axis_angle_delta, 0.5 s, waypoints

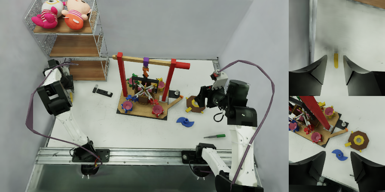R 230 -266 297, 77 31 -56, 32 -94 -8, 60. L 410 518 34, 27 7 -96, 25 -97 0, 40. Camera -160 31 953, 51 -2 -86, 1 -100 3

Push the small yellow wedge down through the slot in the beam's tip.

right position: 0.0 0.0 0.0; rotation: 0.86 0.08 0.51 0.1; gripper: 6.0
left position: -0.7 -0.3 -0.8; rotation: -0.28 0.93 0.25 1.6
